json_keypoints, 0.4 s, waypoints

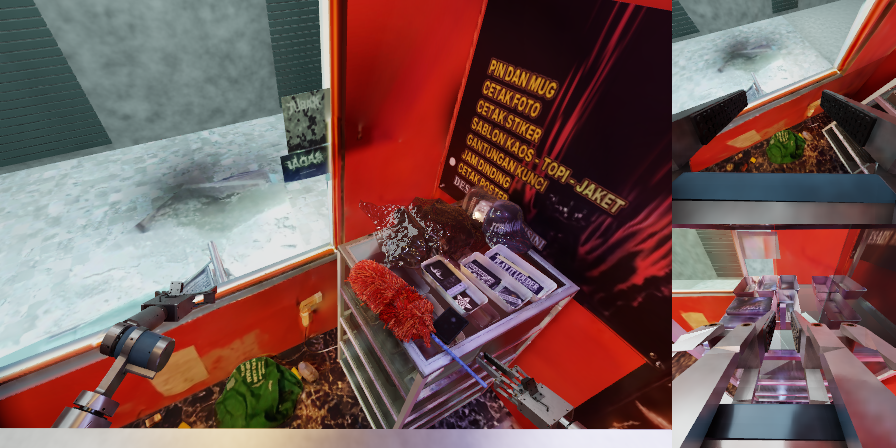R 427 -420 120, 82 41 -40, 45 -89 0, 20. L 579 402 255, 75 2 -66, 1 -100 -2, 92. Base. Camera 50 -2 1038, 71 1 -70, 0 -100 -1
{"right": {"points": [329.6, -469.6, 168.7, 418.4, -401.9, 120.3, 436.6, -437.9, 120.1]}, "left": {"points": [489.2, 400.3, 334.0, 579.4, 346.4, 253.4, 578.7, 458.6, 255.7]}, "base": [0.0, 0.0, 0.000]}

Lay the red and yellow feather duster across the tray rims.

{"right": {"points": [296.0, -474.7, 200.9, 375.8, -397.9, 145.5, 404.2, -452.5, 144.8]}, "base": [0.0, 0.0, 0.001]}
